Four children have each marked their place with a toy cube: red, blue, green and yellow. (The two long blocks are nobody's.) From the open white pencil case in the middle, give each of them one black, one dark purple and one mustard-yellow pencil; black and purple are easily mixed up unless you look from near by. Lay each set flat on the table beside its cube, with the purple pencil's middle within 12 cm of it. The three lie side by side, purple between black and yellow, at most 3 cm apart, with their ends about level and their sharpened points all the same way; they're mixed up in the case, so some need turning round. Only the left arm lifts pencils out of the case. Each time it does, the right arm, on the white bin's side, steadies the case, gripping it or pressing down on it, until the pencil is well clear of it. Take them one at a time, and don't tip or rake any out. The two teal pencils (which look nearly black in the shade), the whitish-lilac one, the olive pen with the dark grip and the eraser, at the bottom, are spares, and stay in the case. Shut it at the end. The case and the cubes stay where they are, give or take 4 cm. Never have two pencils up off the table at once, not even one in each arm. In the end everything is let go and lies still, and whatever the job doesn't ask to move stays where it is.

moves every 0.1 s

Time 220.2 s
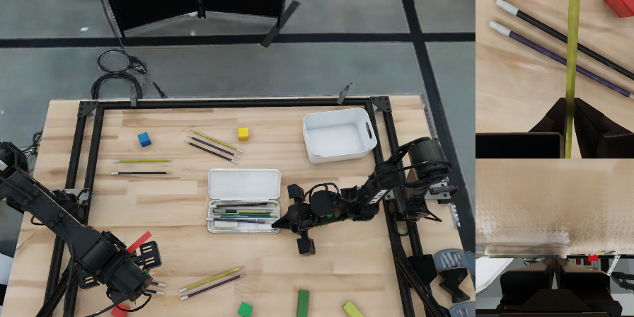C566 R525755308413549490512501401000 L432745278499600501405500469006

R503504500
R504504500
R504505500
R503505500
R503504500
R503504501
R504505500
R503504500
R503504500
R504505500
R503504500
R503504500 L500499500500524499495
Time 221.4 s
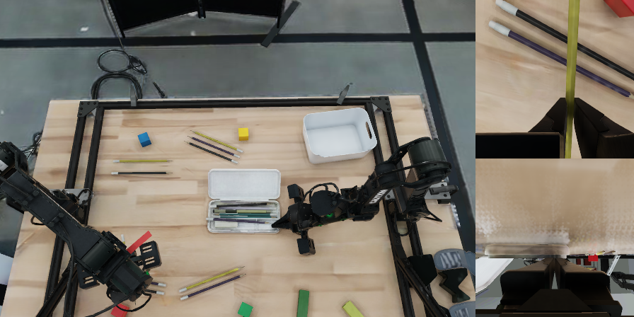C566 R525755308413549490512501401000 L432745278499600501404500472006

R504504500 L500499500500547499495
R503504500 L500500500500560500495
R503505501 L500500500500559500495
R503505500 L500500500500558500495
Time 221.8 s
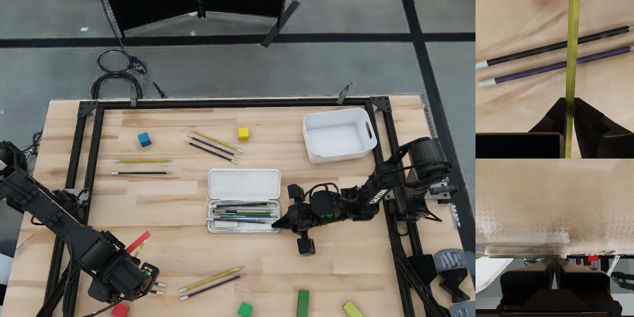C566 R525755308413549490512501401000 L432745278500600501412499548006

R503504500 L500500500500558500495
R504505500 L500500500500558500495
R503504500 L499500500500559500495
R503504500 L500500500500558500495
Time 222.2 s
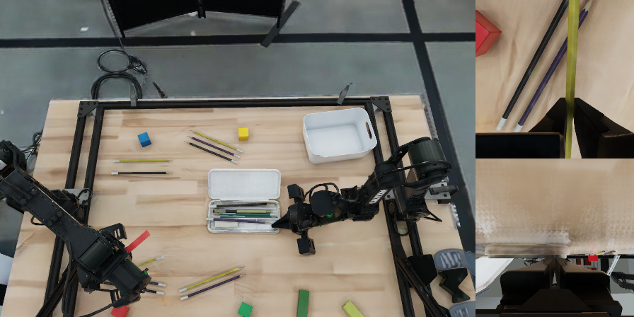C566 R525755308413549490512501401000 L432745278499600501466499594006

R503504500 L500500500500559500495
R503504500 L500506500500535500495
R503504500 L500512500500511500495
R503504500 L499515501
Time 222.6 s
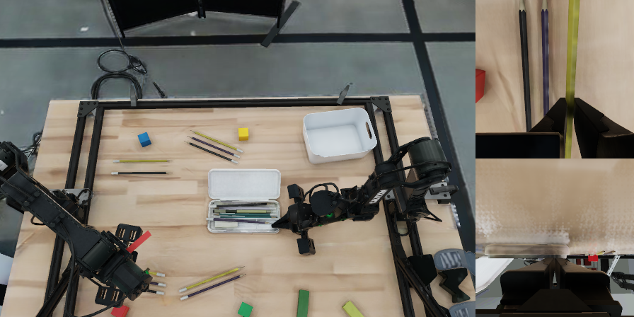C566 R525755308413549490512501401000 L432748278499600501515499599006

R503505500 L500514500
R503504500 L500509500
R504504500 L500509500
R503505500 L500509500
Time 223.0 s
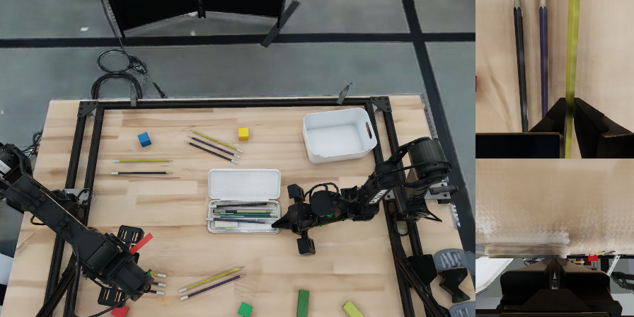C566 R525755308413549490512501401000 L432752278499600501515499599006

R503505501 L499510500
R503504500 L500509500
R504505500 L500508500
R503504501 L499508500
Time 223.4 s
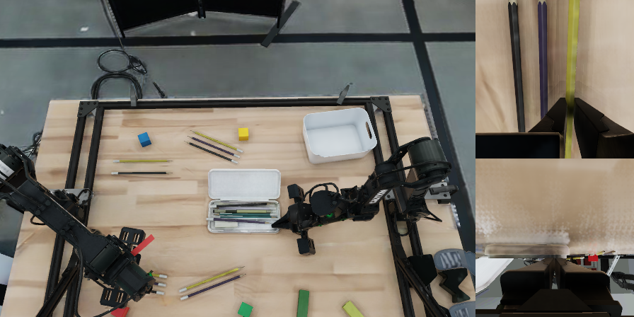C566 R525755308413549490512501401000 L432755278499600501515499599006

R503504500 L500507500
R503504500 L500504500
R504505500 L499502500
R503504500 L500502500
